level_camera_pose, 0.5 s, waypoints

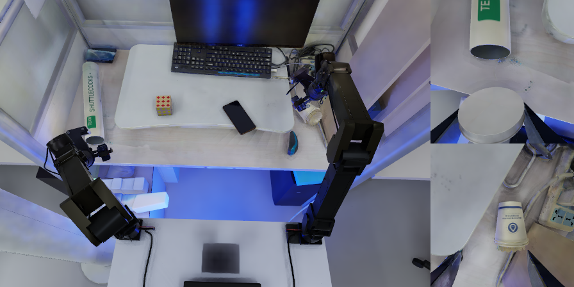R 351 786 584, 2 95 31, 85 -18 50, 74. L -424 856 392, -14 82 55, 96 -2 28, 66. Camera 930, 1 89 46, 100 -1 0
R588696396502595531585482550074 L394714348486582555596498528066

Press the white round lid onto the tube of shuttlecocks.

R588697395502596529585483550073 L392714348485582555596499527050
